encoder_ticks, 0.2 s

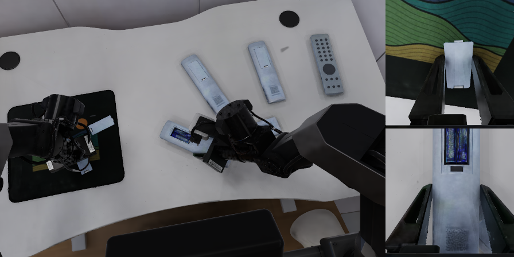R joints 38 117 -41 -28 7 -17, 303 -55 49, 35 52 -78, 83 -56 -1, 49. L joints -17 121 -59 16 5 -32, 328 243 14, 12 3 -99, 27 -96 0, 27. Camera 102 -1 778, 32 -5 -95, -15 -99 0
2478,3384,1580,1727,2129,1854,49,1858,3421,1377,2227,2107,1682,27

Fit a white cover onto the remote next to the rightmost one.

2542,3397,1552,1723,2082,1912,35,1856,3426,1376,2228,2106,1680,20
